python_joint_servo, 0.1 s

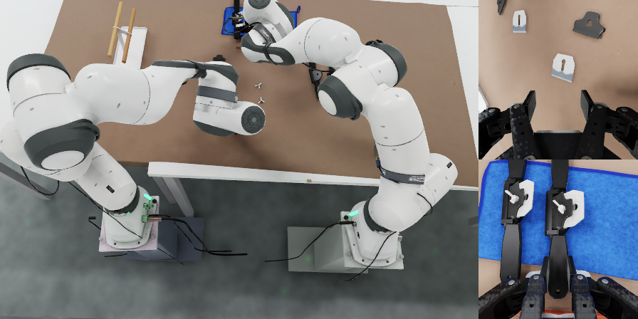R joints 43 44 -10 -83 -12 149 42, 679 33 25, 43 5 -90, 10 -100 -1, 24. L joints -45 -10 -25 -149 42 127 -46, 288 123 64, 49 33 -81, -57 -59 -58, 60. Camera -299 25 1114, 37 2 -93, 7 -100 1
right.servo_j([0.742, 0.759, -0.180, -1.447, -0.214, 2.593, 0.726])
right.gripper.move(0.024)
left.servo_j([-0.781, -0.181, -0.430, -2.601, 0.730, 2.218, -0.805])
left.gripper.move(0.060)

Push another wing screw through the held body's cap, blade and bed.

right.servo_j([0.749, 0.770, -0.199, -1.447, -0.248, 2.609, 0.767])
right.gripper.move(0.000)
